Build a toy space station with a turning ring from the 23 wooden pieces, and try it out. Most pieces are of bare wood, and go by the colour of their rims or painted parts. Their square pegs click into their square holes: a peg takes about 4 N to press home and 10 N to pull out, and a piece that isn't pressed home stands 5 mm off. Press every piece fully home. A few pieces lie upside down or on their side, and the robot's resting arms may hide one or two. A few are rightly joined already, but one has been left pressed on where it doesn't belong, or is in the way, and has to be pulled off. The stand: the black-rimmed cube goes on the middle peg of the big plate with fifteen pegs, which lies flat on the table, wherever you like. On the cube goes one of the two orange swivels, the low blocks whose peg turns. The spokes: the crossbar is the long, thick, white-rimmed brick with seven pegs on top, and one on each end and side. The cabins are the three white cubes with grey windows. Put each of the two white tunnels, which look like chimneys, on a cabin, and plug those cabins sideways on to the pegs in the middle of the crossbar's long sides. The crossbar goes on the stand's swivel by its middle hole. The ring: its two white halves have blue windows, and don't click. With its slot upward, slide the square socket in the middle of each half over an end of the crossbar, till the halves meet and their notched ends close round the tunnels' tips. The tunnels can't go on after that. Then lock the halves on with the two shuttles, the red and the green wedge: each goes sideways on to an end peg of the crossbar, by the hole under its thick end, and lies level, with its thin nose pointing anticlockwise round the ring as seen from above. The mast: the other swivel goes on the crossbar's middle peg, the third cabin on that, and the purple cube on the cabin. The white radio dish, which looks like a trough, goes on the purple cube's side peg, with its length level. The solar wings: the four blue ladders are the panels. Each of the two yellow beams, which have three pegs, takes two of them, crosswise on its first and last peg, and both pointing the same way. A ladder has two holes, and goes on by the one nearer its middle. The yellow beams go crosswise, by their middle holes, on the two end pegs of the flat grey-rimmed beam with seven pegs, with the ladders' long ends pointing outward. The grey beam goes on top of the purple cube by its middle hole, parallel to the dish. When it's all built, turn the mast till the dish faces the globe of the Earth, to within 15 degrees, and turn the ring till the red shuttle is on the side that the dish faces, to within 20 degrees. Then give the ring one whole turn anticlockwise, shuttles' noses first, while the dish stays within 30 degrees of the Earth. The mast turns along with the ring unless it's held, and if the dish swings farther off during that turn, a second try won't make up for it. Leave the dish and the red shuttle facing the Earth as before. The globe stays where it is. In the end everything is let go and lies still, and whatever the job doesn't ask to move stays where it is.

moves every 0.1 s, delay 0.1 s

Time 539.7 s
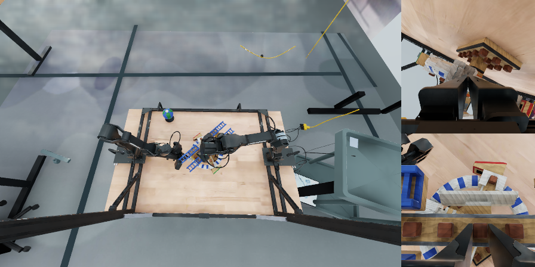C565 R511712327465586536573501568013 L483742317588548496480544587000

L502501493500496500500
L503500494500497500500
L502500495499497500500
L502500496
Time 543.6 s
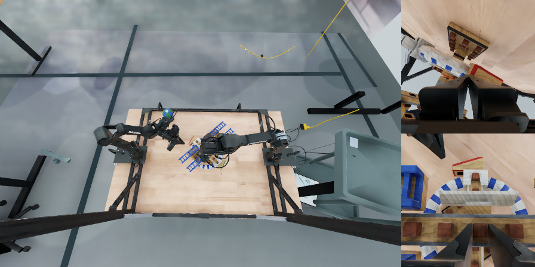C565 R511712327465586536573501568013 L475738342582549470507544589000

L519498531500513499500
L511500518500507499500
L514500516500507500500
L521499519500510501500
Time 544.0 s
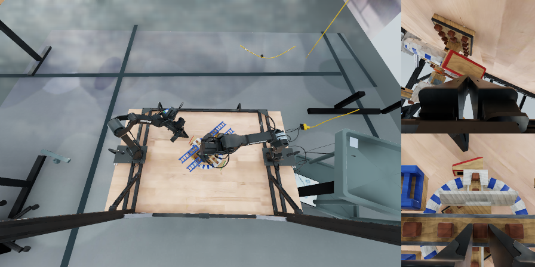C565 R511712327465586536573501568013 L482738352577548458520544588000

L526497525500512500500
L515499514500508499500
L519501509500507499500
L528503508500510500500
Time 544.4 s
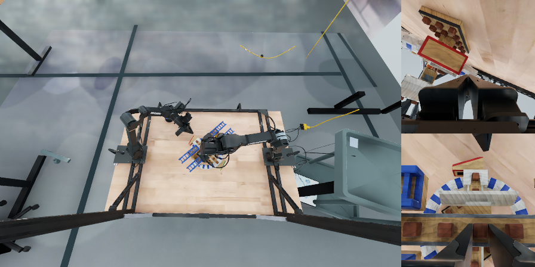C565 R511712327465586536573501568013 L489738359571548448531545584000

L529501508500510500500
L519506492500504500500
L514512478500498500500
L498511472500491500500
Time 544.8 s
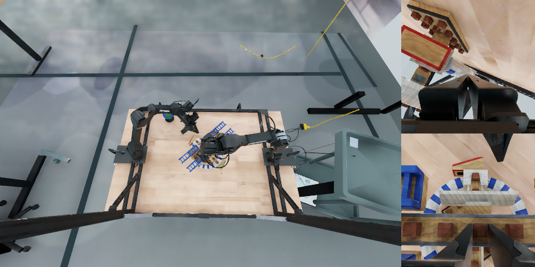C565 R511712327465586536573501568013 L499740359566548442538545581000

L482506474500487500500
L482504484500490500500
L483502483500490500500
L479500479501488500500
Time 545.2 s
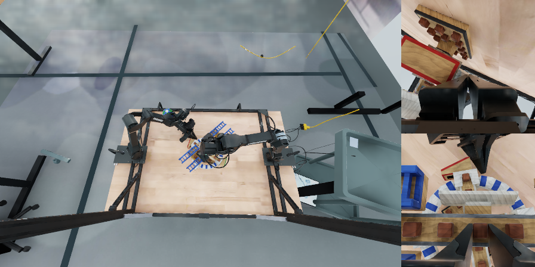C565 R511712327465586536573501568013 L494743350574548453526544586000

L483501483500490500500
L486501481500490500500
L484500475500487500500
L488500478499490500500
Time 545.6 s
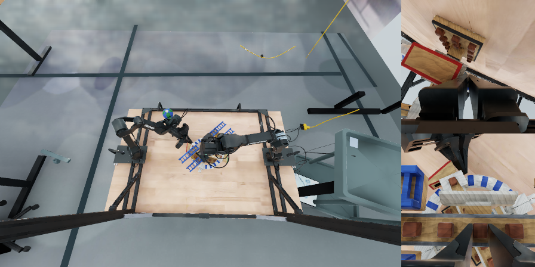C565 R511712327465586536573501568013 L487743342580549465513544589000

L491500478499490500500
L491500472500487500500
L493502477500490500500
L497500478500489500500
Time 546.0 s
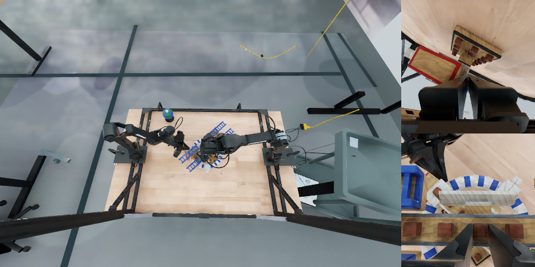C565 R511712327465586536573501568013 L483743332584549477498544590000

L499499471500487499500
L499501477499490500500
L502499479499490500500
L505499475500489500500
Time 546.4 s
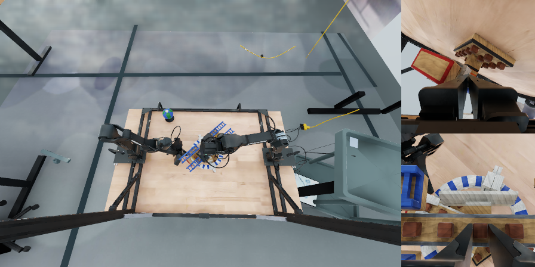C565 R511712327465586536573501568013 L482743322587549490486544589000

L504499477500490499500
L505499484499491499500
L506499485500493500500
L506499486500493500500
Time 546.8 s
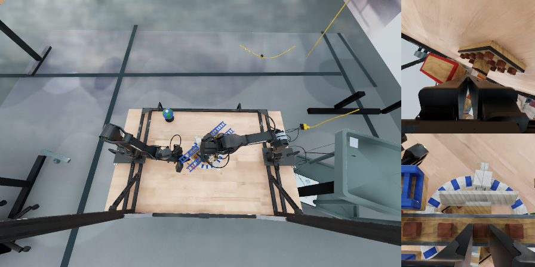C565 R511712327465586536573501568013 L484742314588548501475544586000

L504499490500495500500
L504499491500496499500
L504500494500496500500
L504500495500497500500
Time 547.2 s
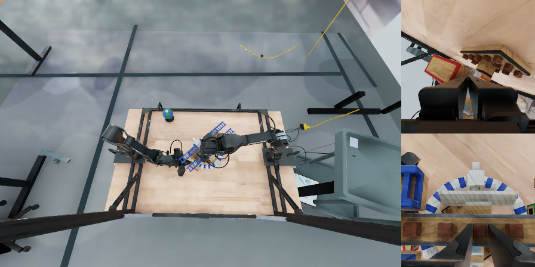C565 R511712327465586536573501568013 L486742309588548507470544585000

L503500496500498500500
L503499495500498500500
L502499495500498500500
L502500496500498500500
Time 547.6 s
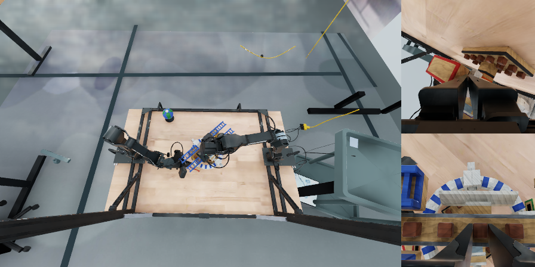C565 R511712327465586536573501568013 L487742308587548510467544584000

L502501497
hold
hold
hold
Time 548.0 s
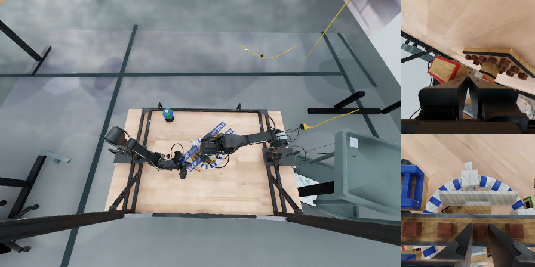C565 R511712327465586536573501568013 L488742306587548511466544583000

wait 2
L487497507500503500500
L474493514500506500500
L468492518500508500500
L481495510500506500500
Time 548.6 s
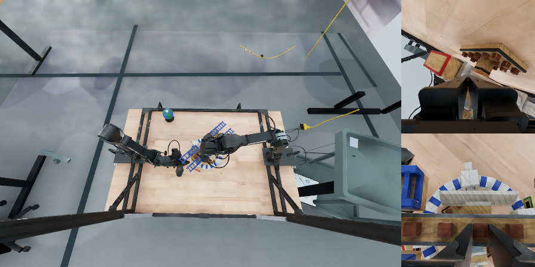C565 R511712327465586536573501568013 L482740310588548507470544584000

L485497515501507501500
L483497523501510501500
L480498527501512501500
L487499528501513501500
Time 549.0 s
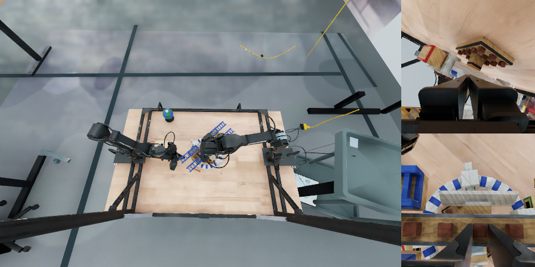C565 R511712327465586536573501568013 L474739318587549497478544587000

L494499532501514500500
L498499535501514500500
L503498534501513499500
L507498533501513499500
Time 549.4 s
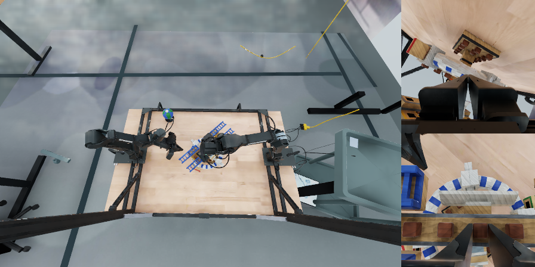C565 R511712327465586536573501568013 L472739331585549481494544590000

L509498534500514499500
L506498521500509500500
L509499519500508500500
L515499525500510500500
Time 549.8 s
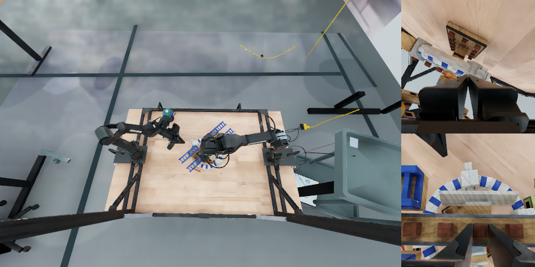C565 R511712327465586536573501568013 L475738343581549469508544589000

L519498532500512499500
L512499519500509499500
L516499516500508499500
L523499519500510499500
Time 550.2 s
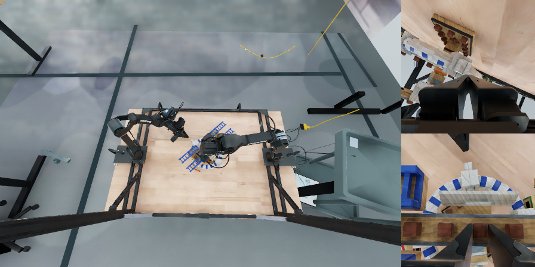C565 R511712327465586536573501568013 L481738352577549458519545587000

L527498523501513499500
L528504508500510500500
L531509494500506500500
L515511478500497500500
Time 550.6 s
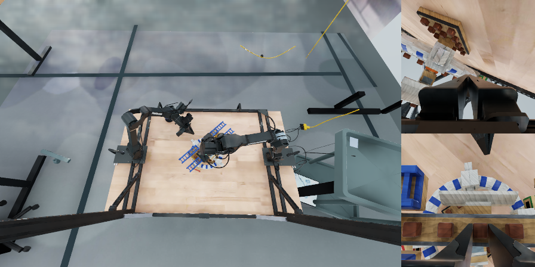C565 R511712327465586536573501568013 L492740357570548448532544584000

L496509471500490500500
L490506478500491500500
L488502481500490500500
L482500477500488499500
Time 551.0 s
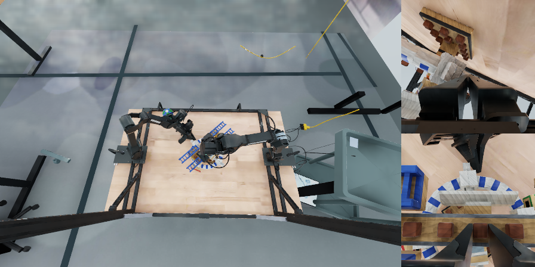C565 R511712327465586536573501568013 L492743348575549455523544587000

L485500480500489499500
L487500478500489500500
L486500473501487500500
L489501477499490500500
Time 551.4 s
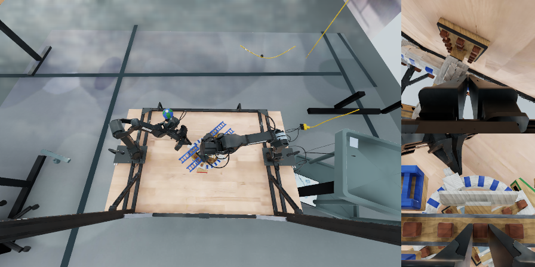C565 R511712327465586536573501568013 L485743339581549468509544590000

L493501476499490500500
L495499470500487500500
L495500475500489500500
L499500476499489500500
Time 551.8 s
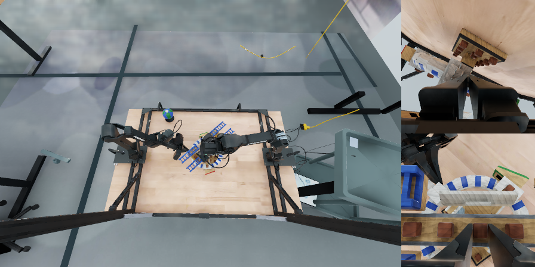C565 R511712327465586536573501568013 L482743328585549482494544589000

L502499470499487499500
L502499475500490499500
L505499477500489500500
L509499472500488500500
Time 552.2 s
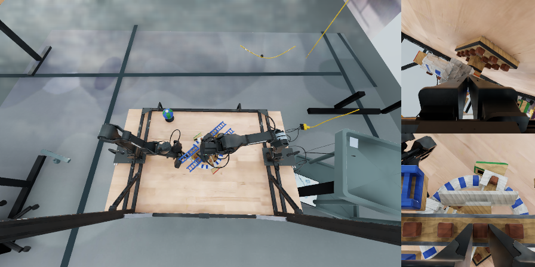C565 R511712327465586536573501568013 L483743319587548495481544588000

L506499479499491499500
L506499486499493499500
L507500484500492500500
L497495489500496500500
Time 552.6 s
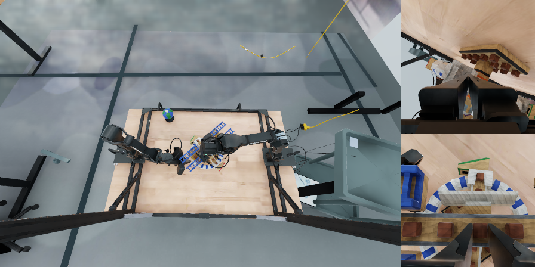C565 R511712327465586536573501568013 L486742310588548506471544585000

L484493501500501500500
L476494514501507501500
L473495520501509501500
L473495523501510501500
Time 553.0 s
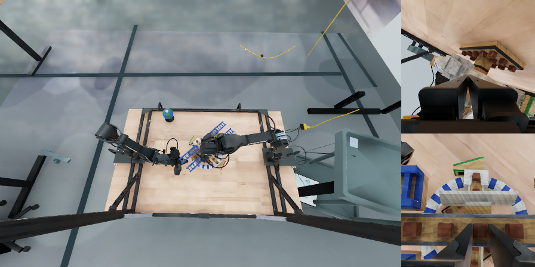C565 R511712327465586536573501568013 L480740312588548504472544585000

L481497527501512501500
L488499532501513501500
L491500532501513501500
L497499531501513500500
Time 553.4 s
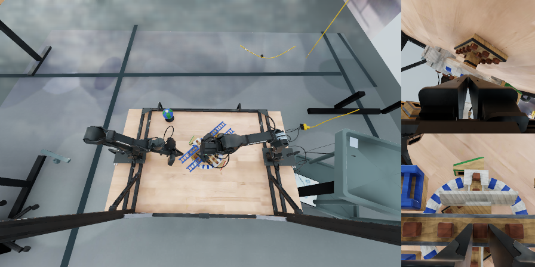C565 R511712327465586536573501568013 L473739324586550490485544589000

L502499532501514499500
L505498534501514499500
L503499520500509500500
L507499520500508500500
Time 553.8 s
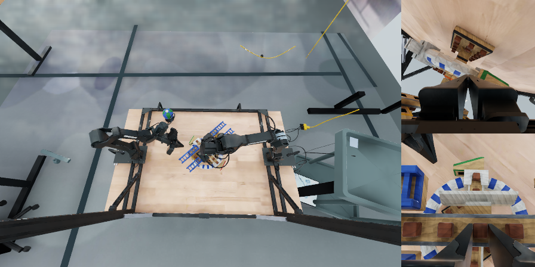C565 R511712327465586536573501568013 L473738337584549476501543590000

L512499526500510500500
L515497533500513499500
L509499520500509499500
L512499518500508499500
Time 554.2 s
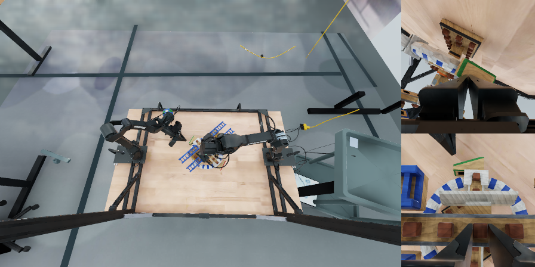C565 R511712327465586536573501568013 L477738347580549465512544589000

L519499522500510500500
L524496529501512499500
L516498518501509499500
L519499513500509499500
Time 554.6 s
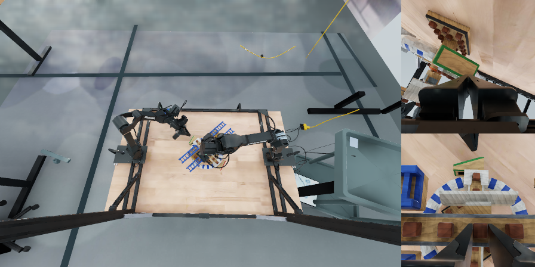C565 R511712327465586536573501568013 L484738356574549454524544587000

L526500514499510500500
L531498518500512499500
L530504503501509499500
L529510488501505499500
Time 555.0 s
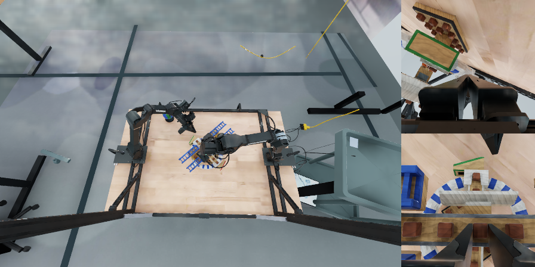C565 R511712327465586536573501568013 L494739361567548444536545582000

L510511475500496500500
L490508472500489500500
L487505482500491500500
L484503483500491500500
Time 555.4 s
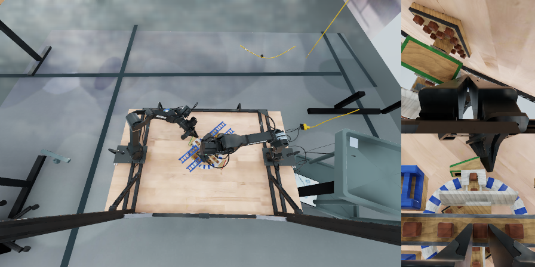C565 R511712327465586536573501568013 L497743353571548449530545584000

L478500479500488500500
L481501483500489500500
L485500481500489500500
L482500475500488499500
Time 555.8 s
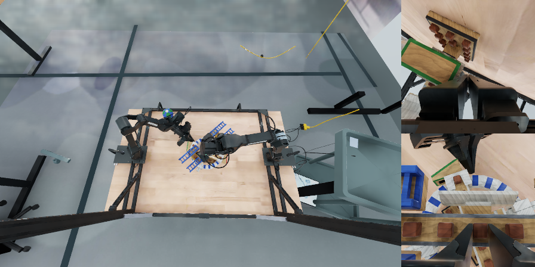C565 R511712327465586536573501568013 L489743345577549459518544588000

L486501478499490500500
L490500477499490500500
L490500472501487500500
L492500476500489500500
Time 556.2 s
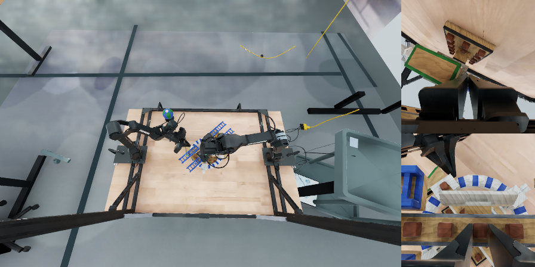C565 R511712327465586536573501568013 L484743336583549472505544590000

L496500477499489500500
L498499470500487499500
L498500476500489500500
L502499477499489500500
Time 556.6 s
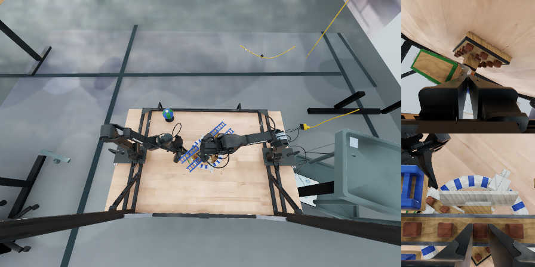C565 R511712327465586536573501568013 L482743325586549486489544589000

L505499473499489499500
L505498476499490499500
L505498483500491499500
L506499483500493500500
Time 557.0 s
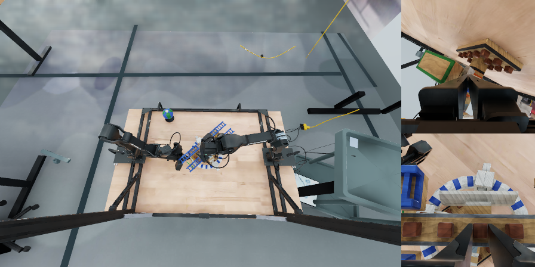C565 R511712327465586536573501568013 L484742316588548498478544587000

L506499484500493500500
L505500489500494500500
L504500490500496500500
L504499493500497500500
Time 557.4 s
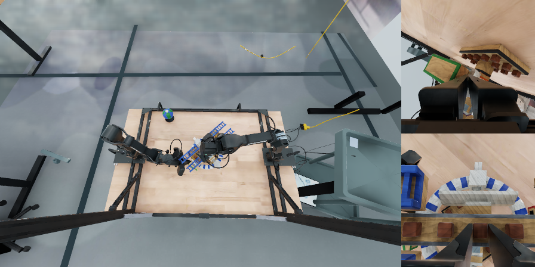C565 R511712327465586536573501568013 L486742310588548506470544585000

L504500494500497500500
L503500495
L503500495500498500500
L503500495
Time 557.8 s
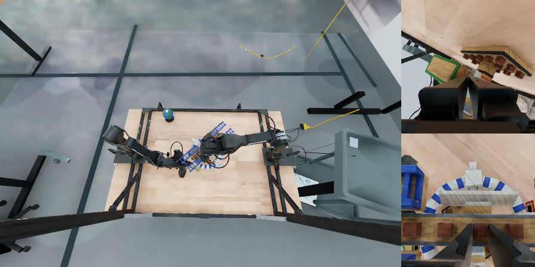C565 R511712327465586536573501568013 L487742308587548509467544584000

L502500495500498500500
L502500496
L501499497
hold
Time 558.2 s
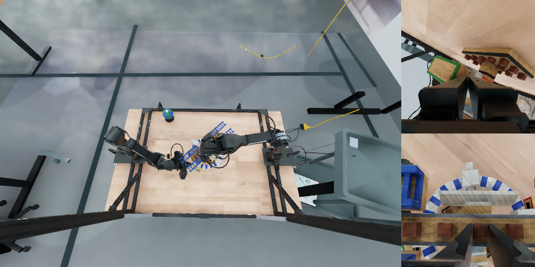C565 R511712327465586536573501568013 L488742307587548511465544583000

hold
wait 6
L488496507500503500500
L476492515500507500500
L469493518501509500500
